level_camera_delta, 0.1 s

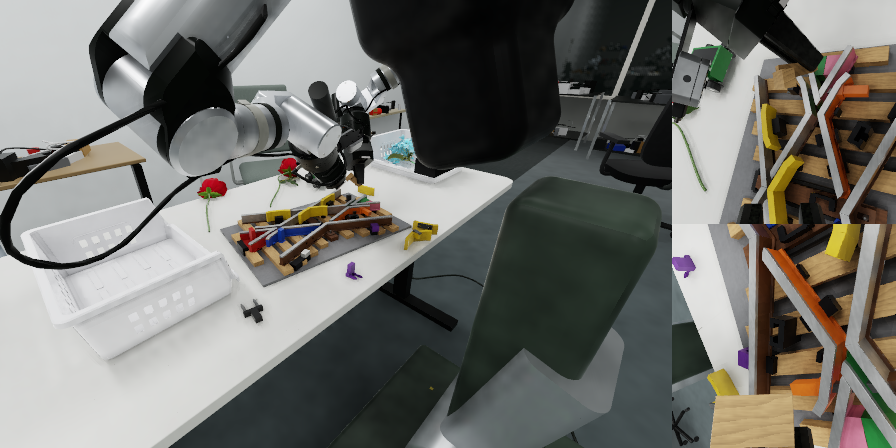R 70 327 862, 5 82 -58, -27 57 78, 9. L -23 264 745, 15 64 75, 66 50 -56, 20. Camera 447, 0 48 88, 100 0 0

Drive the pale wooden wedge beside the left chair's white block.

R493498492497504499491 L502498504501501501501
